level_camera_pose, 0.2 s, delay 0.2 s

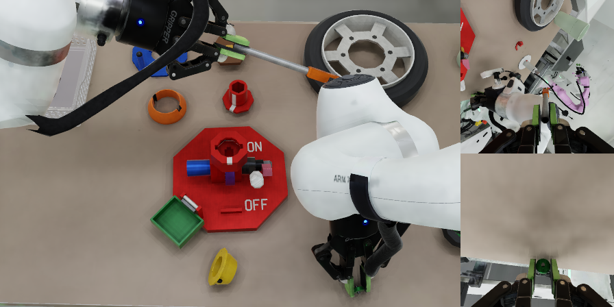R 195 843 215, 13 82 -56, 97 1 23, 19. L 6 575 474, 89 46 2, 35 -71 61, 11. Camera 861, -1 88 47, 100 1 0
R549711304513582444597501523019 L501644369589546502535429561011

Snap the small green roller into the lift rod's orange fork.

R548706304510583445597504524000 L501645368590543505531428561000
